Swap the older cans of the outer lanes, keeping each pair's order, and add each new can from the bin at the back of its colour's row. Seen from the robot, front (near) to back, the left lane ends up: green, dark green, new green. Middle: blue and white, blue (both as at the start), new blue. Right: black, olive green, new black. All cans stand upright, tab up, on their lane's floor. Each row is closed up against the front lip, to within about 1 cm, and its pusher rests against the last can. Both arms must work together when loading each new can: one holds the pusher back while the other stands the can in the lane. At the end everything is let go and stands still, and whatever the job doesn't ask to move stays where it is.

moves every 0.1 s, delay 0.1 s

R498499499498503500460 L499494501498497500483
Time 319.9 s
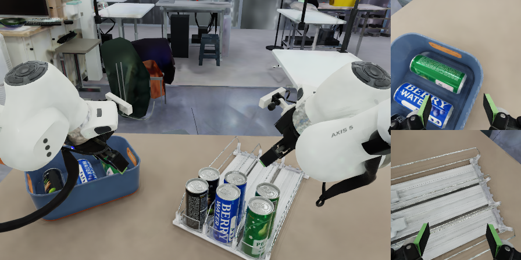C529 R555609406478582553577481561083e607506279 L452616402518587547583512445083e402506280

R497499497495505500460 L498488501496495499483
R493497495491509500460 L495474503493490499486
R492495493488513501464 L493466502490486499500
R494496496492508500472 L495476502493491500500
R495497496492508500481 L497477502493492500500
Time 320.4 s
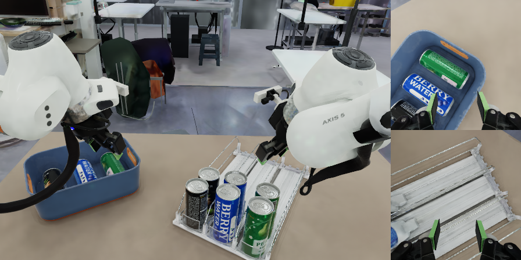C529 R552608404484589544586490551046e604506279 L450604403513591539591505458066e402506276

R495500494490512501490 L494477502491488499500
R492498496492509501500 L495475503493491500500
R491497497492509501500 L496473503493491500500
R494502494489512501500 L495476501491487499500
R493499495491508500500 L495476503492491499500
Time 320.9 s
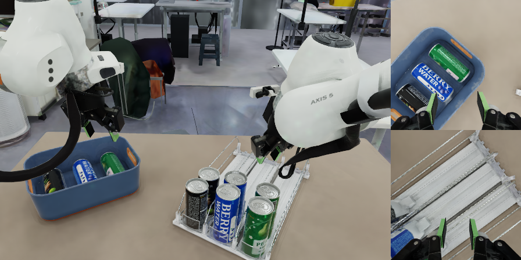C529 R549608401490595531594499534036e602506281 L447593404508596528597499477066e403506276

R491498496491508501500 L493479507492490499500
R493501493489513501500 L488486508491486499500
R488501493486515501500 L478487515488485499500
R488500494486514501500 L475494517488485499500
R491504493486514502500 L476515517488485498500
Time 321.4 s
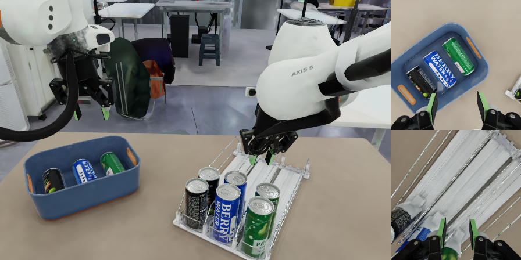C529 R544608397493599513599506512036e600506288 L438586409505599512600495501066e405506285

R490505493486514501500 L481522515489485498500
R490506494486514501500 L486524511490487499500
R490506494486514501500 L486522509491488499500
R490505494487514502500 L489520508492489499500
R490505493487514502500 L490519508493490499500
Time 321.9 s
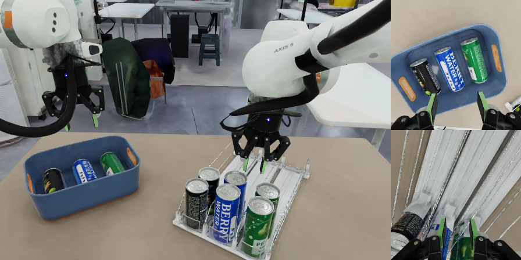C529 R540612394491599492599508487036e598507298 L431597414506600497597495524066e406508299

R490506494487514501500 L491517506493491499500
R492507495487514501500 L493516505494492499500
R492506496488512501500 L494514505495493499500
R493505495489511502500 L495514504495493499500
R494504496490510501500 L495512503495494499500
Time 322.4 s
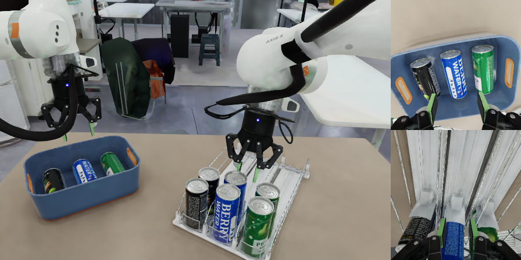C529 R536615390485595473592504462036e596510308 L427607416508599487592497539066e406510309

R494504497491509501500 L495510504496495499500
R496501499495505501500 L498505503498497499500
R497501499497504501500 L499504502498497500500
R498501498497504500500 L498505501498497500500
R499501498497503500500 L498505502498497500500
